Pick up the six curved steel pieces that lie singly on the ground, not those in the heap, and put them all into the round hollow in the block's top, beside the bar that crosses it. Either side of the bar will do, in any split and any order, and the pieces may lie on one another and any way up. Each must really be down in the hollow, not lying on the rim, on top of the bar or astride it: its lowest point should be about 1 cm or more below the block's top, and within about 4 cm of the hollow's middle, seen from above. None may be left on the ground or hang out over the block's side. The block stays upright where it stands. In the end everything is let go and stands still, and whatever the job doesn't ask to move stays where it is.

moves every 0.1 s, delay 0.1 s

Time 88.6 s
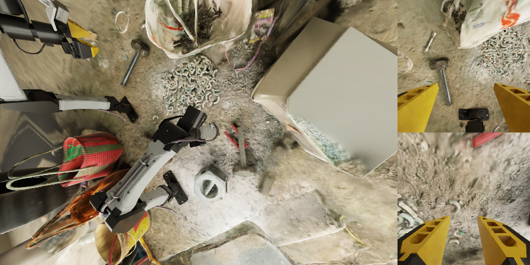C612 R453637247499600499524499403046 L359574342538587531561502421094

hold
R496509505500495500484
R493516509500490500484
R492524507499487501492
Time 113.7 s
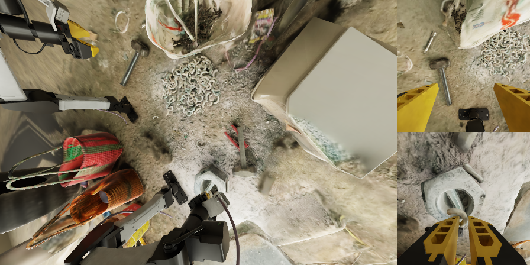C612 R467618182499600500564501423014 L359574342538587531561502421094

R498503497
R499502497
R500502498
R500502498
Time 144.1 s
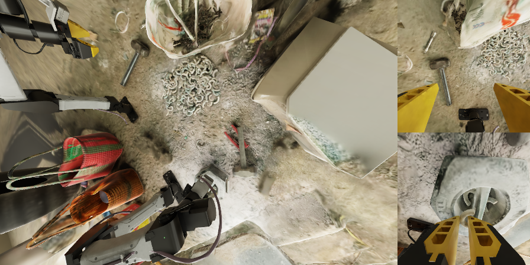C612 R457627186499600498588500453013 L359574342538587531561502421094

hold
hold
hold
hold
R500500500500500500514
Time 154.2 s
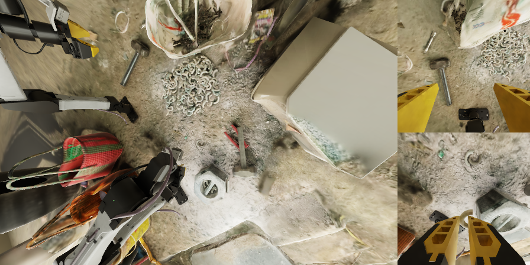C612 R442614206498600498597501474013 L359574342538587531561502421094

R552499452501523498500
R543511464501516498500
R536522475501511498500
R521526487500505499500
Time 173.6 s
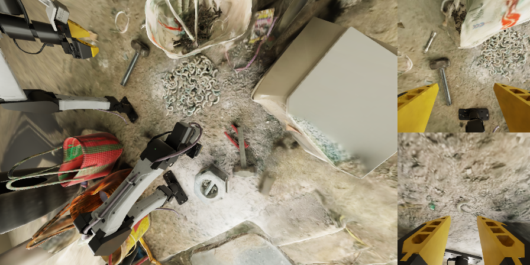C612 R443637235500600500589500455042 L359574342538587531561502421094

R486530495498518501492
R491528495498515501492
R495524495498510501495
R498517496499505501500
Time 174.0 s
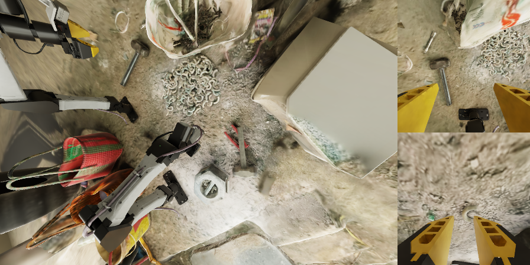C612 R440647235500600500582500443031 L359574342538587531561502421094

R498513496
R497511494
R497510493
R497510492
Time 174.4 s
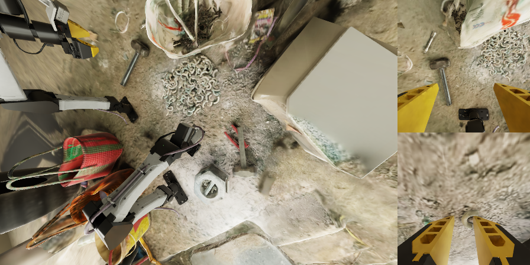C612 R440649235500600501581500441031 L359574342538587531561502421094

R497510492
R497510492497500501500
R497510492497500501500
R497510492497500501500
R497510492497500501500
R497510492497500501500
R497510492497500501500
R497507493497500501500
R498505494497500501500
R498505494497500501495
R498505495497500501495
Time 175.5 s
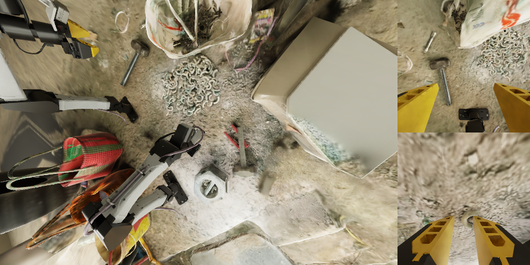C612 R440649234501600501581500441029 L359574342538587531561502421094

R498505495497500502492
R498505495497500501492
R498505495497500501492
R498505495497500501492
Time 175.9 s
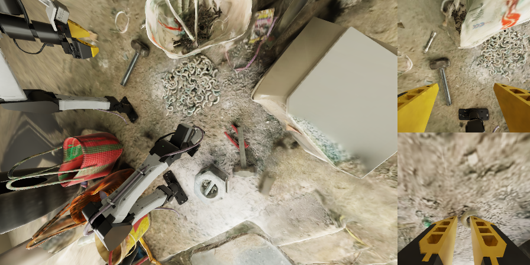C612 R440649234501600501581500441018 L359574342538587531561502421094

R498505495497500501492
R498505495497500501494
R498505495497500501495
R498505495497500501495
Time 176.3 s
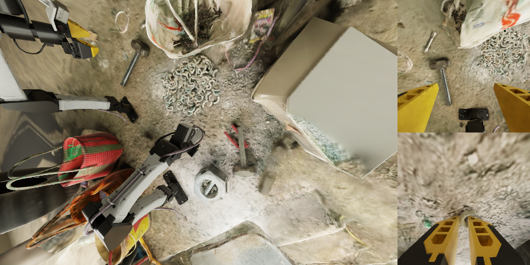C612 R440649234501600501581500441013 L359574342538587531561502421094

R499505495497500501495
R499505495497500501506
R498505495
R498505495
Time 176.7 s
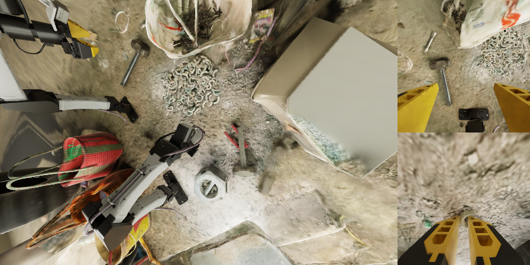C612 R440649234501600501581500441012 L359574342538587531561502421094

R499505495
R499505495
R499505495
R499505495
R498505495
R499500497
R500495500
R501491501
R501488503
R503488505
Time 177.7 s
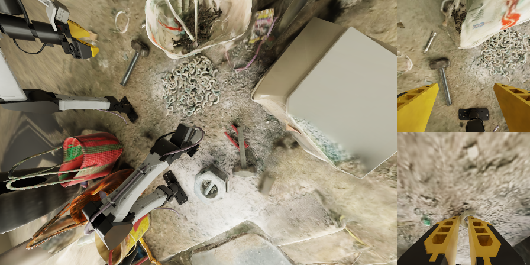C612 R439648233499600497581499441013 L359574342538587531561502421094

R504490507
R504491506
R504491506
R504491506
R504492506
R503492506
R503492506
R503492506
R504492505
R504492505
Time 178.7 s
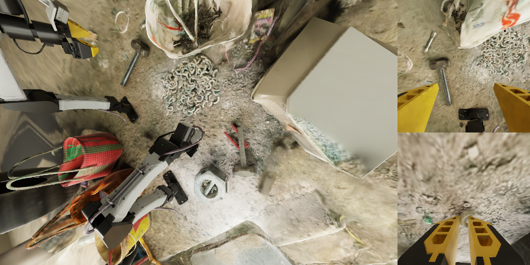C612 R439647234499600497581499441012 L359574342538587531561502421094

R503493505
R503494504
R503494504
R503494503
R503494503
R503494503
R503494503
R503494503
R503495503
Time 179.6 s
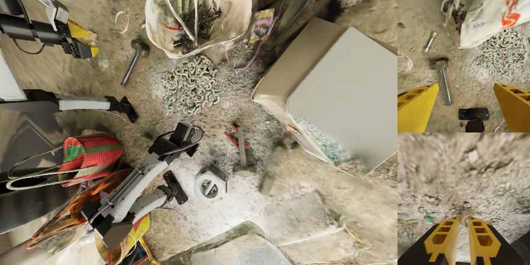C612 R439647234499600498581499441012 L359574342538587531561502421094

R502496502
R501497501
R501497501
R501497501
R501498501
R501498500
R500498500
R500488500
R500478500
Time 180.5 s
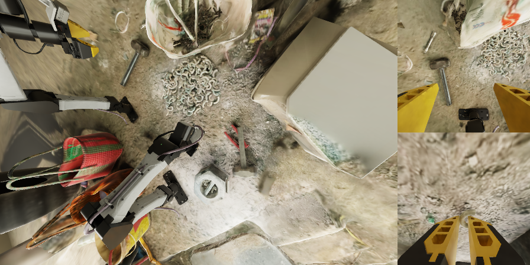C612 R439646234499600497581499441012 L359574342538587531561502421094

R502456503503498499500
R503439505504497499500
R507428497505494498500
R510426487505492498500
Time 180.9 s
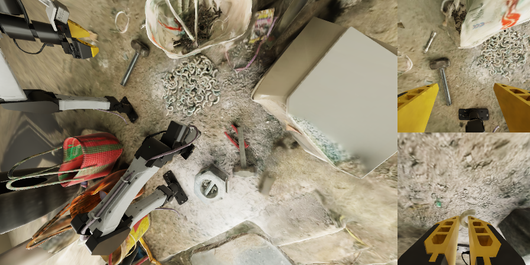C612 R439628233498600496582499442012 L359574342538587531561502421094

R516444463504489498500
R523462446504488498500
R525482431502486499500
R522497423499483500500
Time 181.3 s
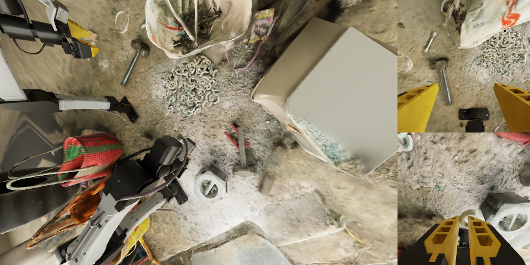C612 R448610214502600501584499446012 L359574342538587531561502421094

R519508421497481502500
R518512423497480503500
R515524438498481503500
R512534453498481503500
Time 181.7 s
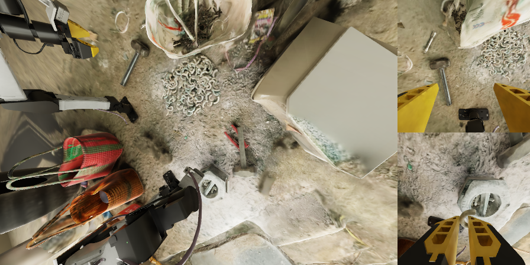C612 R454612192501600500588499452012 L359574342538587531561502421094

R506539474499484503500
R501537487499487503500
R498531495499491504500
R496526496499495504500
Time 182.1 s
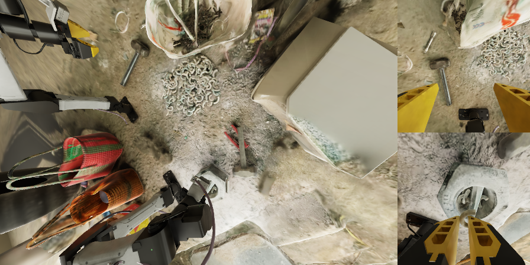C612 R458622187502600500593498463012 L359574342538587531561502421094

R496519497499497504500
R494514496499498504500
R495511497499499504500
R495511497499499504500
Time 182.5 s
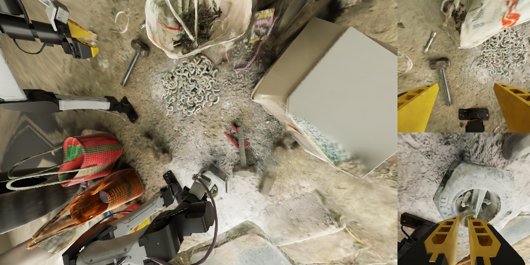C612 R458623187502600500593498464012 L359574342538587531561502421094

R495511497499499503500
R495511497499499503500
R495511497499499503500
R495510497499499503500
R495510497499499503500
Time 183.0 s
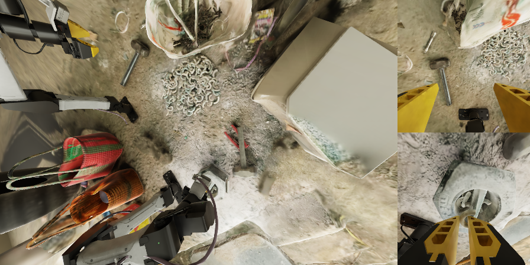C612 R458624187502600500593498464012 L359574342538587531561502421094

R495510497499499503500
R495510497499499504500
R495510497499499504500
R496508497499499503500
R496507497
R496507497
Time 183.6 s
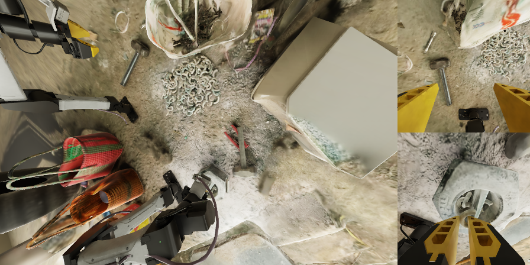C612 R458624186501600500594499465012 L359574342538587531561502421094

R496507497
R497507497
R498505498
R499504499
R499504499
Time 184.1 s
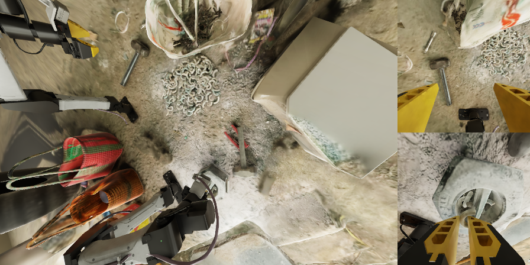C612 R457625186500600499594500465012 L359574342538587531561502421094

R499504499
R499504499
R499504499
R498503499
R499502499
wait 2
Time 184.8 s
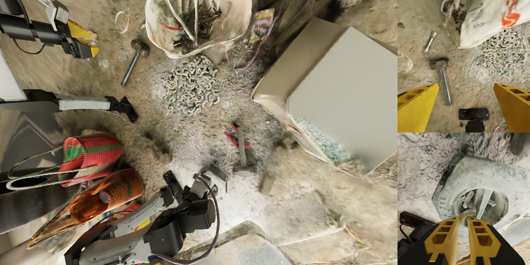C612 R457626186499600499594501465012 L359574342538587531561502421094

R499501500500500500514
R499501500500500500508
hold
hold
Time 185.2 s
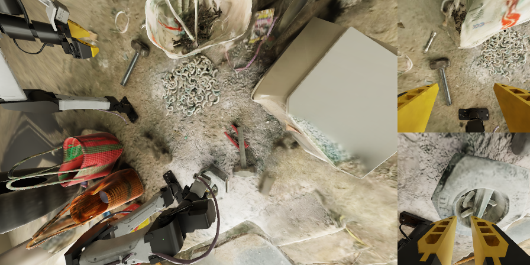C612 R457626186499600499594501465021 L359574342538587531561502421094

hold
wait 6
R501490500
R500480500
R506461500505500497500
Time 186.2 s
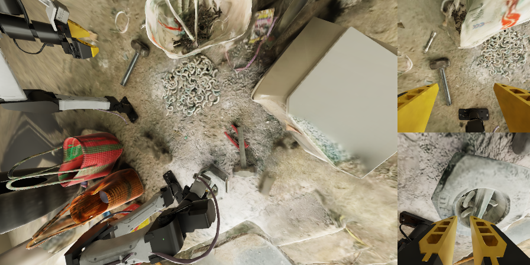C612 R455624185496600498594503465020 L359574342538587531561502421094

R513444500510501493500
R520441498515500491540
R521446497518499490540
R519460498515497493540
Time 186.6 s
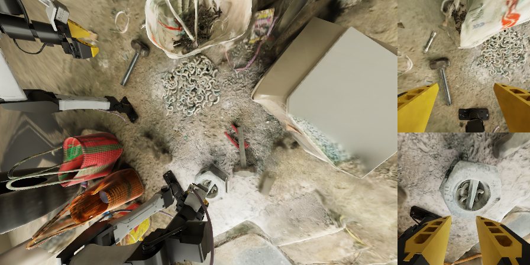C612 R460610182503600508592501461059 L359574342538587531561502421094

R515469500512496495535
R509480504508495497523
R506489504505496498507
R503493504504497499500
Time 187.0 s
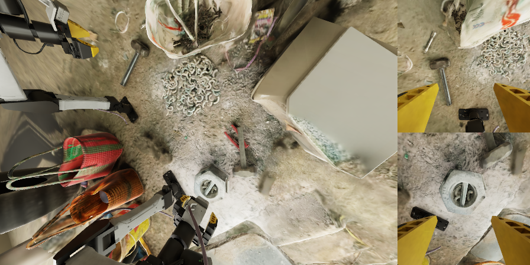C612 R463604182506598516593500464093 L359574342538587531561502421094

R503493503503499499500
R503493503
R503493503
R503493503
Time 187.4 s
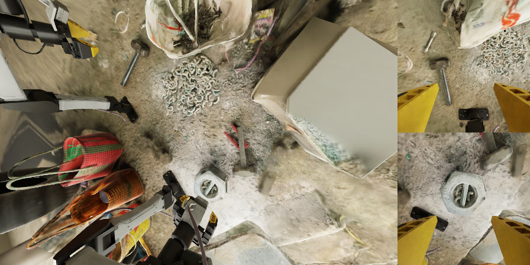C612 R463603182506598517594500465093 L359574342538587531561502421094

R503493502
R503493502
R503493502
R503493502
R503493502
R502495502
R501497502
hold
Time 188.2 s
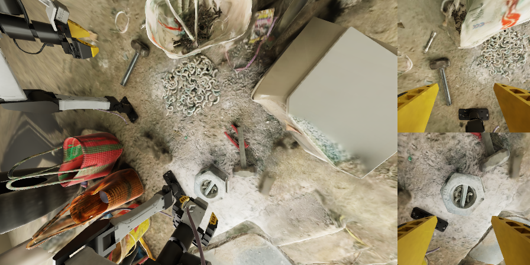C612 R464602182507598519594500465093 L359574342538587531561502421094

hold
hold
hold
hold
hold
